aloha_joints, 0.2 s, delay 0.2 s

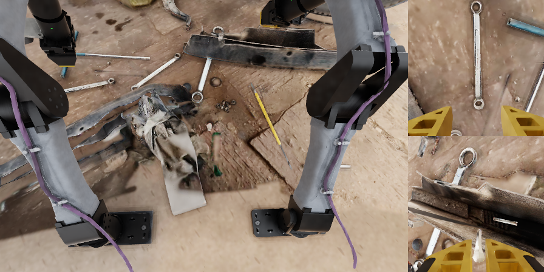R joints -4 141 145 -67 -26 -3, 569 -204 169, 43 41 -80, 18 -91 -37, 7. L joints 9 139 141 -90 -18 -95, 455 368 159, -2 32 -95, 97 24 6, 37. Camera 59 4 584, 33 -3 -94, -3 -100 2
[0.162, 2.425, 2.470, -1.579, -0.319, -1.650, 0.40, -0.071, 2.461, 2.530, -1.169, -0.460, -0.044, 0.07]

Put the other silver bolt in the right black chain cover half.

[0.172, 2.378, 2.283, -1.428, -0.350, -1.626, 0.41, -0.072, 2.503, 2.482, -1.117, -0.470, -0.061, 0.01]
